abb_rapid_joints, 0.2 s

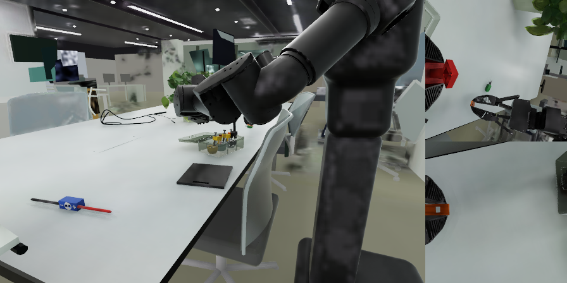R joints -52 -78 64 -116 -29 46 59, 371 -310 61, -3 37 -93, 94 -30 -15, 14. L joints -49 34 -62 -92 50 23 -38, 454 -83 121, 2 -94 -33, -97 -10 21, 24. Camera 89 833 297, 38 -89 -28, -92 -39 -1
T_ROB_R: MoveAbsJ [-51.8,-77.9,64.1,-116.3,-29.1,46.1,58.7], vmax, fine, tool0;
T_ROB_R: g_MoveTo 13.6;
T_ROB_L: MoveAbsJ [-48.8,34.5,-62.3,-91.8,50.4,22.7,-38.4], vmax, fine, tool0;
T_ROB_L: g_MoveTo 23.8;

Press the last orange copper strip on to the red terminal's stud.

T_ROB_R: MoveAbsJ [-51.9,-75.9,62.9,-112.3,-31.8,40.7,60.4], vmax, fine, tool0;
T_ROB_R: g_MoveTo 0.6;
T_ROB_L: MoveAbsJ [-45.0,37.7,-60.9,-91.7,52.0,17.0,-42.6], vmax, fine, tool0;
T_ROB_L: g_MoveTo 12.2;
